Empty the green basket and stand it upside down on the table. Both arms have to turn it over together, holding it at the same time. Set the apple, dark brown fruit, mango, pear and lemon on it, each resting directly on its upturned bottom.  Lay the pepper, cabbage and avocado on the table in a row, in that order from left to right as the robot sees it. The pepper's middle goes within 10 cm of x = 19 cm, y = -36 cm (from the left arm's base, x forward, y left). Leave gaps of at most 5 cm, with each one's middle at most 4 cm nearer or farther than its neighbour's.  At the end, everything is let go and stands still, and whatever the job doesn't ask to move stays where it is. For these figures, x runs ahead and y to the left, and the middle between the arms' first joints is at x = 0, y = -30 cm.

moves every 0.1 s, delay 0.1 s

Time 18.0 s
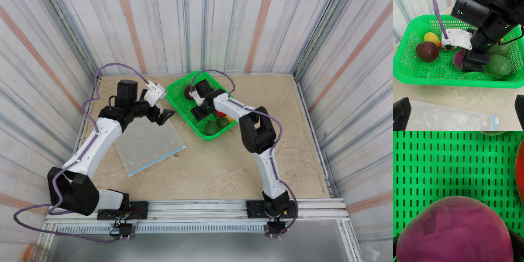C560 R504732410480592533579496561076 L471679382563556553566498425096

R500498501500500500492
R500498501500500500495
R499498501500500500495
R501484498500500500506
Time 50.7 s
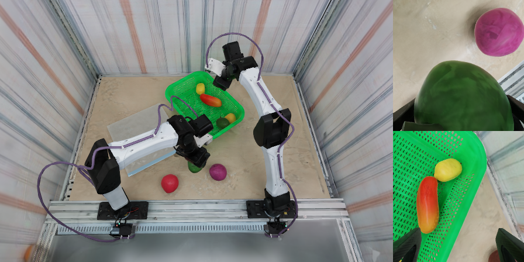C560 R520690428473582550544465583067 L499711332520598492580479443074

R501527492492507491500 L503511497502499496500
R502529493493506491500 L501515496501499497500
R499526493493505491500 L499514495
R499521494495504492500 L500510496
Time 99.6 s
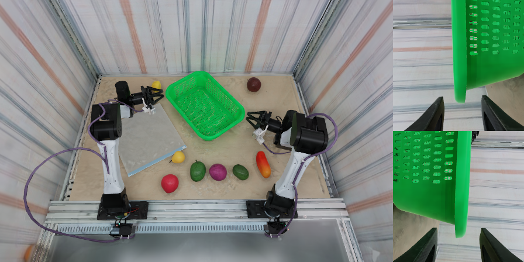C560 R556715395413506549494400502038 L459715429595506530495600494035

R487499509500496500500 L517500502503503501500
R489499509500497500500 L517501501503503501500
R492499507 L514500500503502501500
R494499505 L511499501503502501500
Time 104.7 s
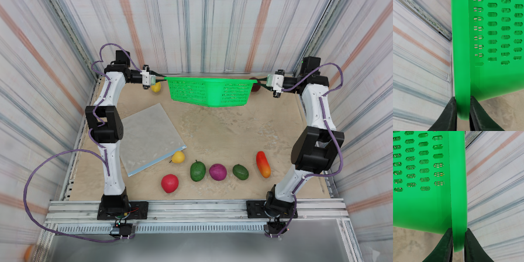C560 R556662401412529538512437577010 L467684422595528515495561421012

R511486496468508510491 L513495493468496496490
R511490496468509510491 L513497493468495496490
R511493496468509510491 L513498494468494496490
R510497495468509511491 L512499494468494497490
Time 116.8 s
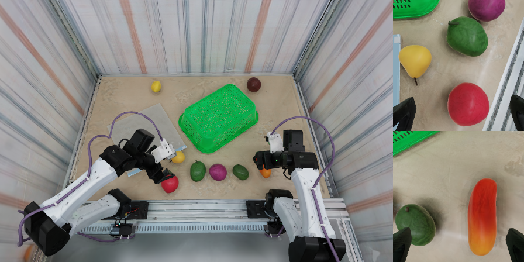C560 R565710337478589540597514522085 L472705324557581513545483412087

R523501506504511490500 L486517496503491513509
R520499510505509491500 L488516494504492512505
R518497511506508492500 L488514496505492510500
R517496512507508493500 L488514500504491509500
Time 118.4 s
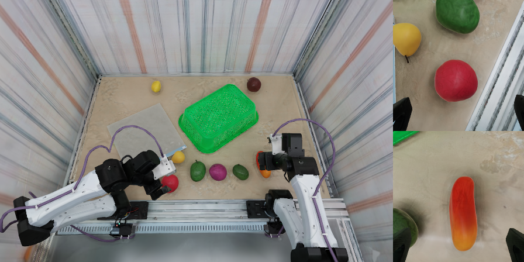C560 R571710339491589545599504512085 L468708315544587521548497413094

L501501507502497500500
L503498505
L503499503
L503499501
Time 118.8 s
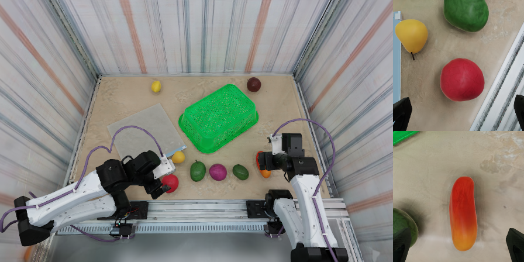C560 R571710339491589545599504512085 L468708316543587524551498414094

hold
hold
hold
hold
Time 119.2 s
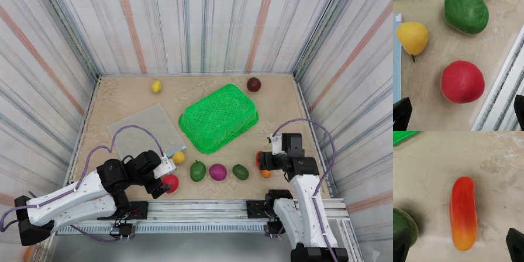C560 R571710339491589545599504512085 L469708316543587524551498414094

hold
L502515501
L503530501
L503531501
L506531503
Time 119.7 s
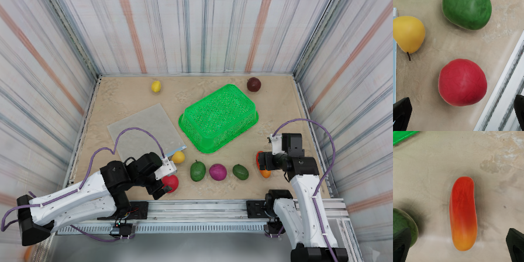C560 R571710339491589545599504512085 L468717316541588523551498414094

L511529506502501497500
L510523505502501497500
L511525506501501497500
L515525508502501496500
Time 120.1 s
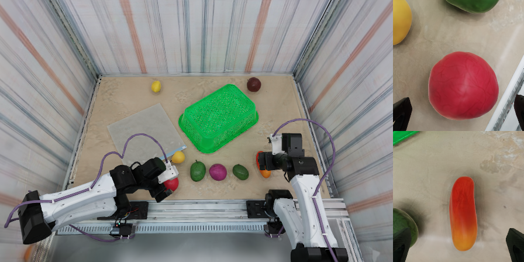C560 R571710339491589545599504512085 L469726317541589522551498414094

L513525507502501497500
L511519505502501497500
L511506505503501495500
L510499505503501495500
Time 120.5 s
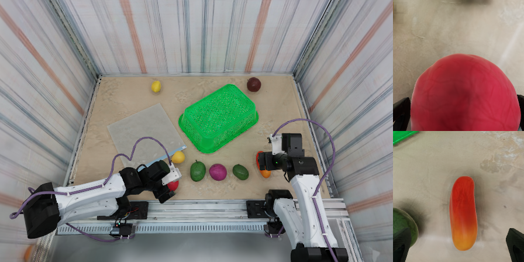C560 R571710338491589544599504512085 L471735318540589522551498414094

L506499503502501497500
L503500501
L501501500500501500495
L500502499500501500495
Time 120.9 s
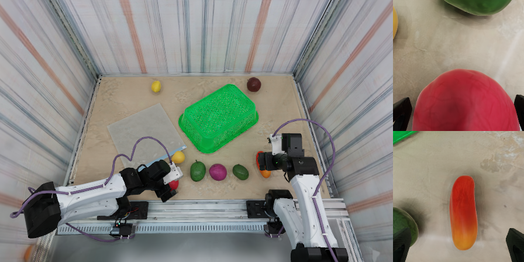C560 R571710338491589544599504512085 L473734319543587524551498414093

L499502499500501500492
L500501499500501500492
L500500499500501500492
L501499499500500500492
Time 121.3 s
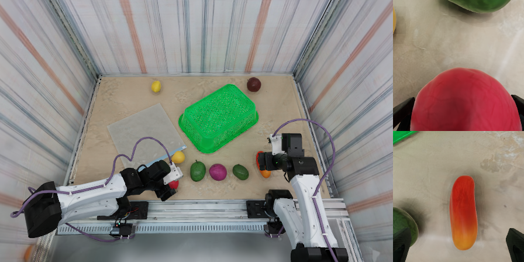C560 R571710338491589544599504512085 L473735319542588523551498414084

L501499499500500500492
L501499499500500500492
L500499500500500500492
L500499500500500500492
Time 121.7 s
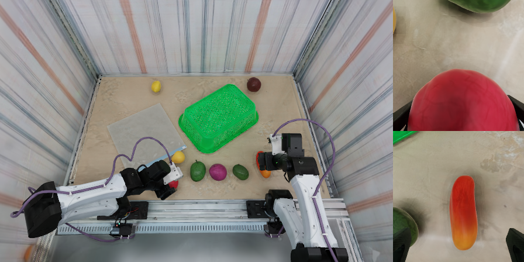C560 R571710338491589544599504512085 L473735319542588523551498414073

L500499500500500500492
L500499500500500500492
L500499500500500500495
L500499500500500500506
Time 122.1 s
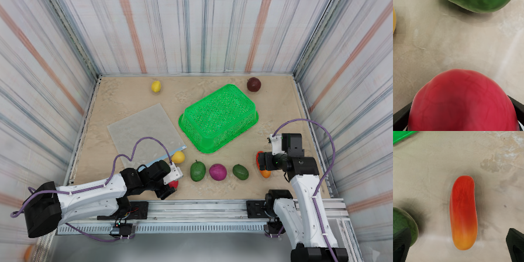C560 R571710338491589544599504512085 L473735319542588523551498414071

R501478502501500501500 L496477498
R501456504503499501500 L491456495
R501457519503499501500 L492442495500499499500
R501475529502499501500 L491443495499497501500
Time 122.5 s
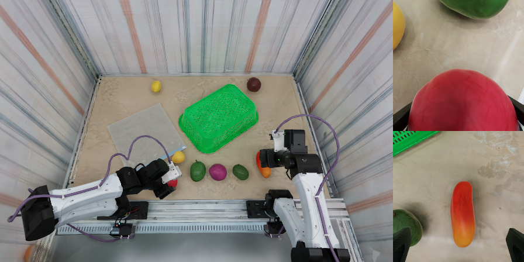C560 R572698342492587549599503511085 L473723319546585526551498414071

R500496535 L487457493497496505500
R500500543501499501500 L486464494496495507500
R500493552506498501500 L488462498497494506500
R500489556510498501500 L491459502497492505500
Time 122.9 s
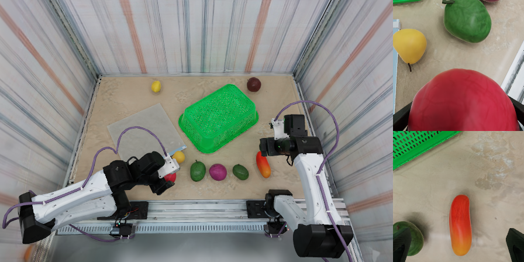C560 R572700351491591541599504511085 L472708318546585527553498415071

R500489543510499501500 L492472501498494504500
R500489543510498501500 L496483511498493505500
R500489546509498501500 L500490522498493505500
R500491555508498501500 L506485532498492504500
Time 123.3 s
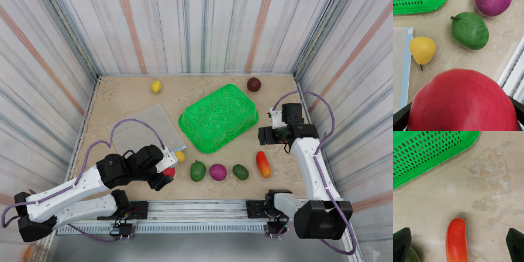C560 R572699363491590543599504511085 L472700321542586528558498419071

R500493543508498501500 L507486526500495502500
R500492542508498501505 L510489526500497500500
R500490544508498501505 L513492530501498499500
R500491554508498501500 L517492541501497498500
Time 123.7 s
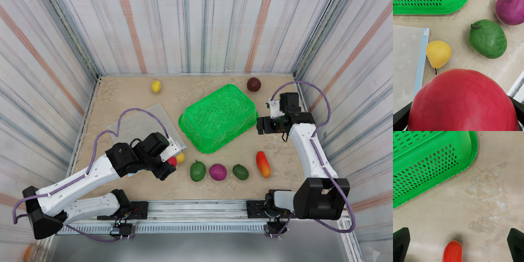C560 R573699374491589544599504511090 L473699331535589530565500424071

R500493542507498501500 L518491531502499497500
R500494541507498501500 L520489531502500495500
R501492543507498501500 L522487534503500495500
R501492552507498501500 L524489544502498495500
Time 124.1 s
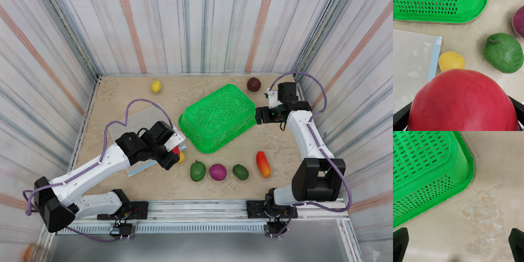C560 R573699386491588546599504512090 L477699340532589531568500427071

R501495540507498501500 L521491533502499496500
R500496539506498502500 L521491533502499495500
R500495542506498502500 L521490535502499495500
R501494552506498502500 L523490545502498496500
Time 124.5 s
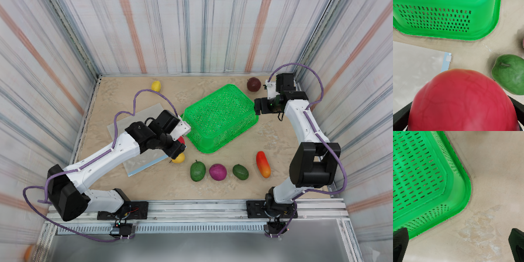C560 R573699398491587548599504512090 L481699351532589532571500430071

R501497539505498501500 L519492535502499496500
R501498537505498501500 L519493534502499496500
R501497540505498501500 L519493535501498496500
R502497550505498501500 L522492544501497496500
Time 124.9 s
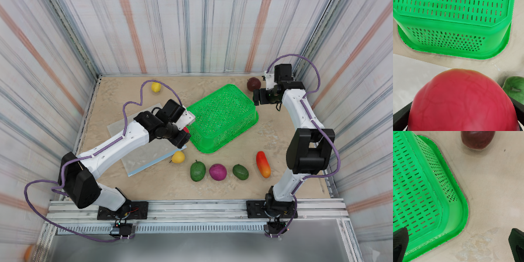C560 R573698410491586551599503512090 L486698361531589534574501432071

R502500537504498501500 L517495534501498497500
R502503533502498501505 L517495533501498497500
R501502535502498501505 L517495536500497497500
R502501546503498501500 L520495545500496497500
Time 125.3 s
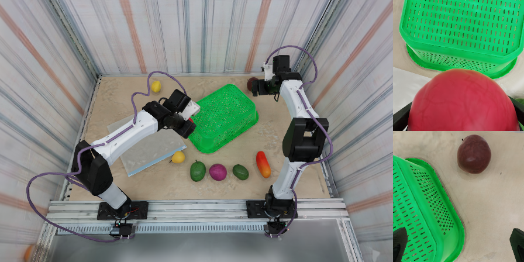C560 R573697423491584554599503512094 L491697372531588537576501435071

R502506532 L513499533499497498500
R502512528 L511502529498497499500
R502514530499498502500 L512501531498496499500
R502514538 L514500538498495499500
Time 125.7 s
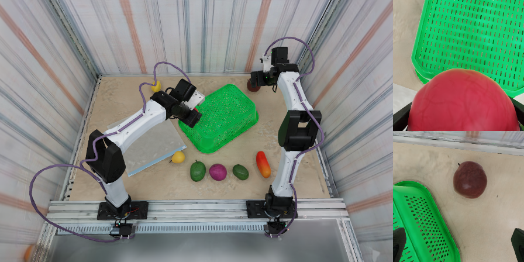C560 R574697435491582556599502513094 L497696383531587539577501437071

R502516528 L509504530497495499500
R502521520 L504509521496494500500
R502521515498498501500 L501511515496494501500
R502519515 L503510516497494501500
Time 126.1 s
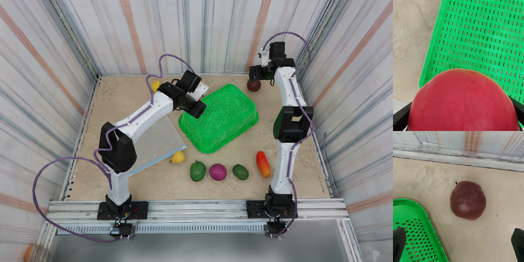C560 R574700444490581557599503513094 L500696392531586540580500440071

R502520514500498501500 L502510516497494501500
R502518513 L500510514497494501500
R503515512 L498509512497495501500
R503512513 L497509511497495501500
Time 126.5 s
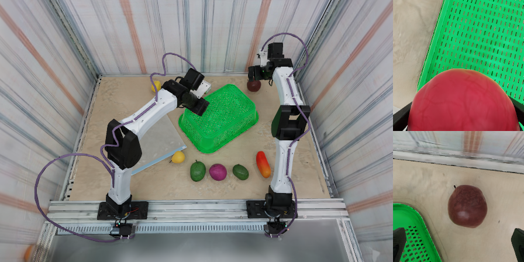C560 R574704447490582557599503513094 L503698395530587540581498442071

R502512511 L496509512498495502500
R502514509500498501500 L497510512498495502500
R502516509 L497510511498495502500
R502515506 L496509509498495502500
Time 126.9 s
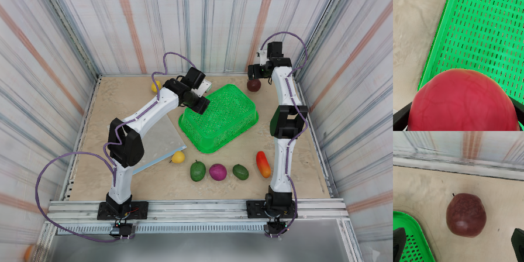C560 R574704450490581558599503513094 L504698397530587540582498443071

R502513505 L495507507498496502500
R502512502 L495507506498496502500
R502510502 L495507506498497502500
R502511502 L495507506498497502500
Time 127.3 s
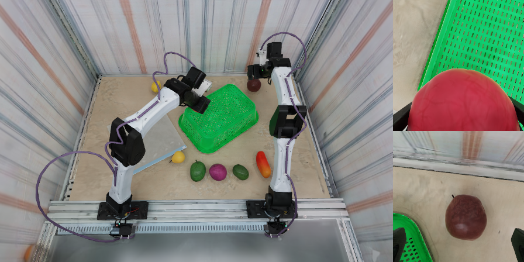C560 R574705451490581558599503513094 L504698398529587541583498444071

R502511502 L495508505498497502500
R503510502 L495507504498497502500
R504509502 L496504502
R504505502 L498501501
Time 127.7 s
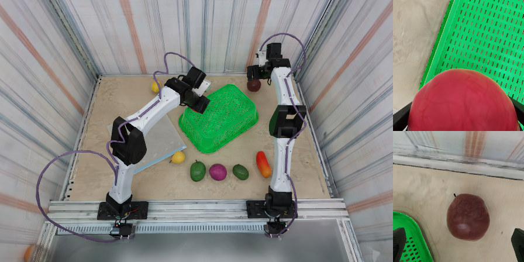C560 R573708451488581557599504515094 L502701399527588540585498447071

R504500502
R502498502
R500498502
R499498502
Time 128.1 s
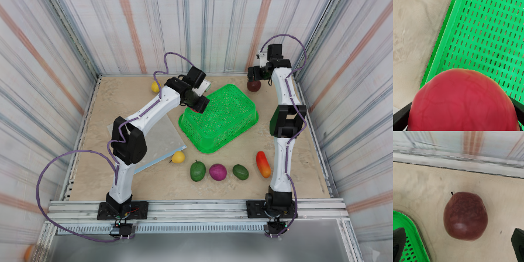C560 R574708451488582557599504515095 L502701399526588540585498447071

R499498502
R499498502
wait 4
R500513504 L500503500
R501528508501500499500 L500507500
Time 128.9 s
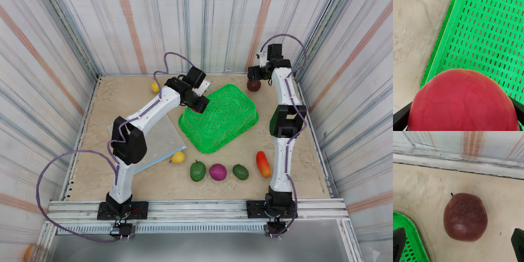C560 R574708451488581558599504515095 L502701399526588540585498447071

R501531507 L500508501
R501541506 L500513500
R502544508499499498500 L501517501
R502533506 L501515501
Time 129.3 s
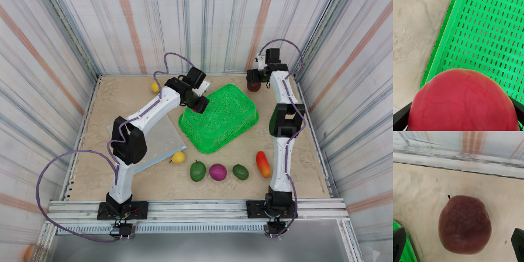C560 R575717454488581558599503515095 L502703399526589539585499447071

R501536507 L502511502
R501538507 L502509502
R501535506 L501512501
R501532503 L501512501
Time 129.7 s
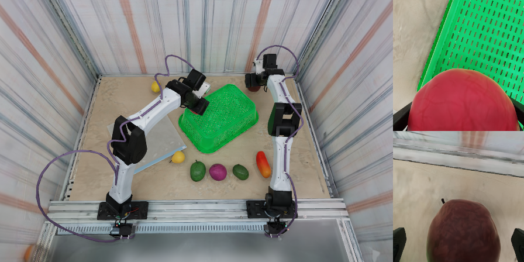C560 R575727457488580559599503516095 L502705399526589539585499447071

R501522500 L501509501
R501513499 L502506502
R501508498 L501506501
R501509497 L501505501
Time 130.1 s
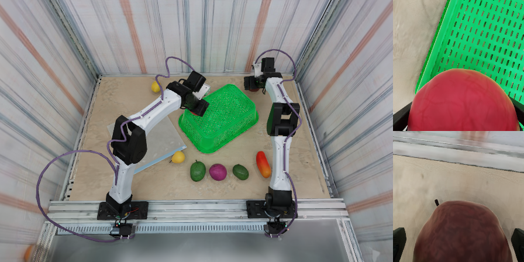C560 R575731458488580559599503516095 L502706399526588539585499447071

R501510496498500499495 L501506500502501499522
R501510495497500499495 L501505500501501499522
R501510495497500499492 L501504500501501499513
R501509495497501499492
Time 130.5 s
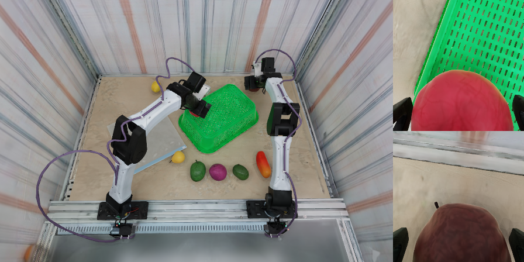C560 R575731458488580559599502516088 L502708399526589539585499447092

R501509495497501499492
R502507496498501499492
R502503498499501499492
R501500499500500499492 L501496500
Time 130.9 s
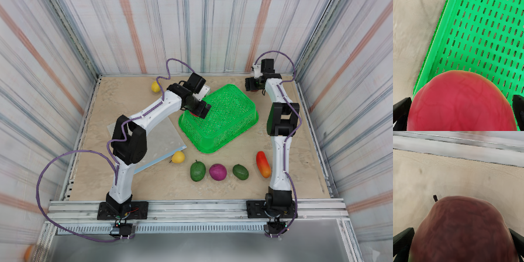C560 R575734457488581557599503516075 L502709399526588539585498447092

R501497501500500499492 L501495500
R501498501500500499492 L500495499
R501497501500500499492 L500495499
R501498501500500500492 L500496499
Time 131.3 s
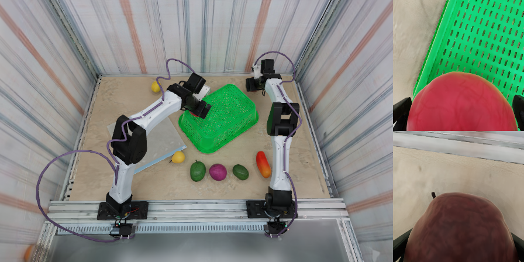C560 R575734457488581557599503516070 L502709399526588539585498447092

R502497501500501500492 L500496499
R501497501500501500495 L500496499
R500498500500500500506 L500496499
R499477495 L496474495
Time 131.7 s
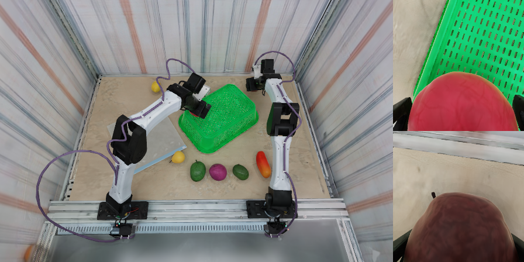C560 R575734457489581557599502516069 L502709400526588540585499447092

R499456489 L493453490
R499435488504499500500 L490434492501499500500
R499415489508499500500 L487423495502497499500
R499417495510499500500 L487447494500498500495
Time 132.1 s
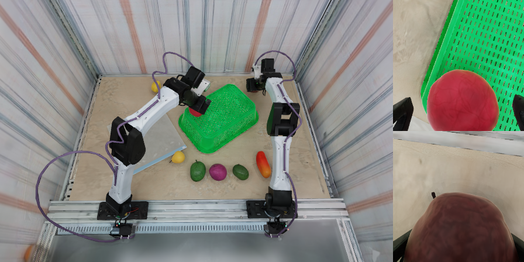C560 R575729454489583554599503516069 L502691400529585544585498447092

R499418498512498500500 L480479503499494501495
R499428498512498500500 L475506514499491501495
R499431497512497500500 L473511528501488500500
R499438497511498500500 L480510524502490499500
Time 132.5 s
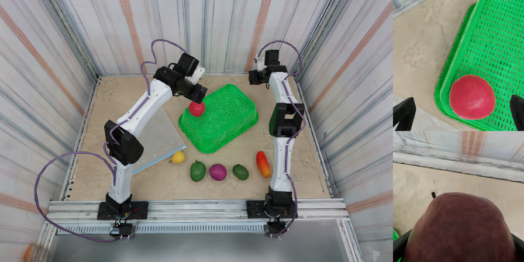C560 R575716455489579560599501517069 L497684403528584547587498451087

R494433494511497500500 L482503529506489497500
R489431490511496500500 L482504533508488496500
R484428487511495500500 L476501539510486495500
R487436489510496501500 L481495533510488496500
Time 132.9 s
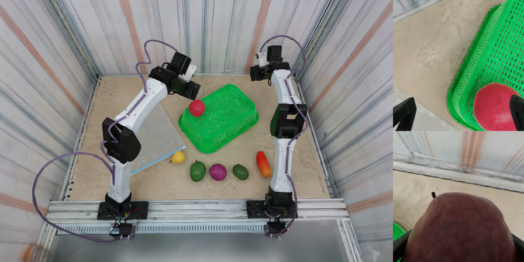C560 R575706454489577564598499518069 L490687410525582552591498459086

R476450482506495501500 L479492532511488495500
R465465476502494501500 L478491532512488495500
R457474470499493501500 L472493536513486494500
R465473476501494501500 L477492531511488495500
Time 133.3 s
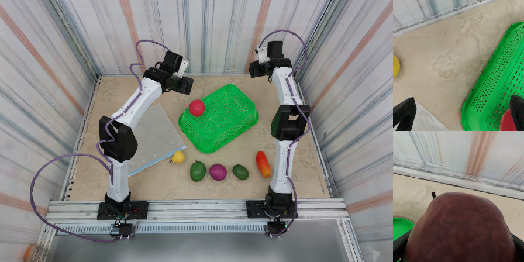C560 R568699450487576564597498523069 L481688420522576561595498469086

R468471476501495502500 L475491530511487495500
R471472474501496502500 L474490529512487495500
R466474470500496502500 L468492532513486494500
R472474475501497502500 L474492526511488496500
